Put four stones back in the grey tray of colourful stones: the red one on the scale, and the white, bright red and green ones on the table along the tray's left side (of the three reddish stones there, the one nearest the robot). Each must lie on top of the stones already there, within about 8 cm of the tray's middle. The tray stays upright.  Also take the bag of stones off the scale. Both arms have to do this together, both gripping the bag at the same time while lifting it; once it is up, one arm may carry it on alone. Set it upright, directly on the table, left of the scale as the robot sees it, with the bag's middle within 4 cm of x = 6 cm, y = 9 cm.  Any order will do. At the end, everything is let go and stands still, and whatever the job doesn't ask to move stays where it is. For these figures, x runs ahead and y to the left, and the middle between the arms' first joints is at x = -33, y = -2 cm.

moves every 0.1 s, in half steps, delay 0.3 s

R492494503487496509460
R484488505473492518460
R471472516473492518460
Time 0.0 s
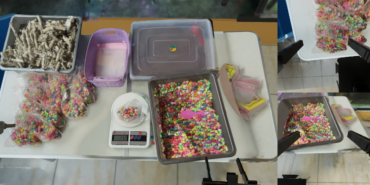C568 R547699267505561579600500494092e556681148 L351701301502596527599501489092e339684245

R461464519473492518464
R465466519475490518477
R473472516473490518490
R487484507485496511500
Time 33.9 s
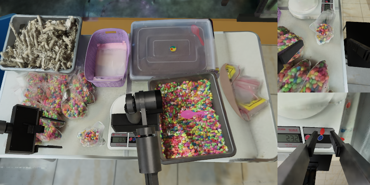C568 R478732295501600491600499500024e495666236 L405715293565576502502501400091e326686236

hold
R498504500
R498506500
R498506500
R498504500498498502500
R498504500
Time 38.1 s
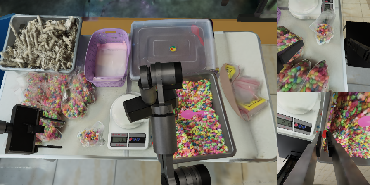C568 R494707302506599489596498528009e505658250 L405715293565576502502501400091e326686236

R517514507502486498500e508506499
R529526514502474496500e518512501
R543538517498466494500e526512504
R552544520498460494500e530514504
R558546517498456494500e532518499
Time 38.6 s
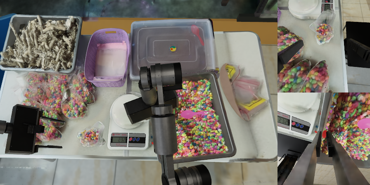C568 R496710303508599490592496538009e507659250 L405715293565576502502501400091e326686236

R557546513496458494500e530516500
R551542512494464495500e528512500
R541532509496472496500e522508500
R526518504498484498500e514508499
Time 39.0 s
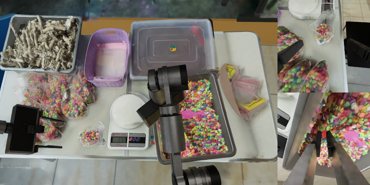C568 R508719307516598491575494566009e513662250 L405715293565576502502501400091e326686236

R510508501498494498500e506502500
hold
hold
hold
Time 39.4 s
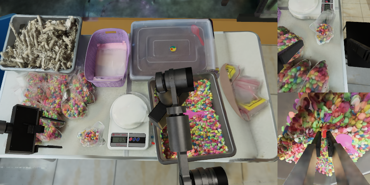C568 R514724308519598491564495576009e516664250 L405715293565576502502501400091e326686236

hold
R500504500
R500506500
R500506500
R500504500
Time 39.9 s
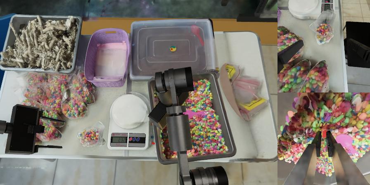C568 R514724308519598491564495576009e516664250 L405715293565576502502501400091e326686236

R500504500
R500508500
R500508500
R500500500
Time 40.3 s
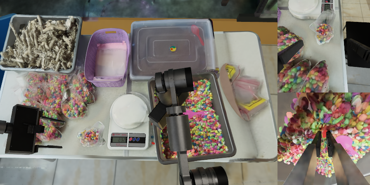C568 R514725308519598491564494577009e516664250 L405715293565576502502501400091e326686236

R500500500
hold
R500500500
R500498500
hold
R500500498500500500507
R500500498500500500507
hold
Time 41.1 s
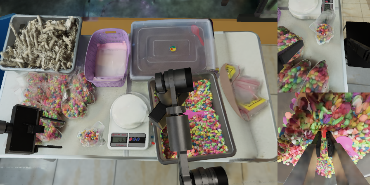C568 R514726308519598491564494577009e516664250 L405715293565576502502501400091e326686236

hold
hold
hold
R492486495
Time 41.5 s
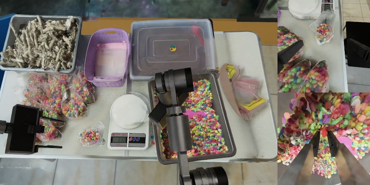C568 R514726309519598492564494577015e516664250 L405715293565576502502501400091e326686236

R483472489
R464456479498484498511
R445444468498468496511
R439444465498464496500
R439446465498464496500
R437448463498466494500
